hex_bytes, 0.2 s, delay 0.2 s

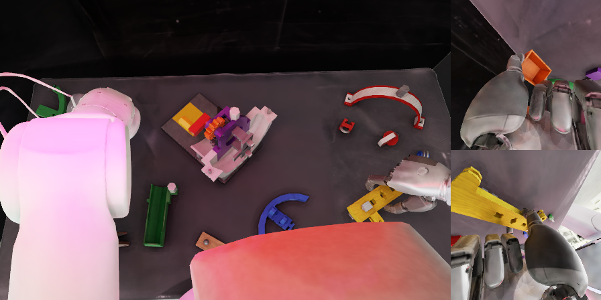R 375 754 175, -14 99 -7, 52 1 -85, 43, tips -50 -69 200, -49 -123 201, -25 -78 96, -5 -81 91, 14 -87 81. L -320 732 404, 8 91 41, -99 13 -10, 70, tips -55 56 199, -57 141 199, -26 76 99, -5 79 94, 13 84 84. Camera 803, 0 93 37, 100 0 0

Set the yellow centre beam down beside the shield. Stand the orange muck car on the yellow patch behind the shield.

69B61F8268417F59BDAFD80080080080080080080080080080080080080080080092E76A6699A2AC7958664800800800800800800800800800800800800800800800
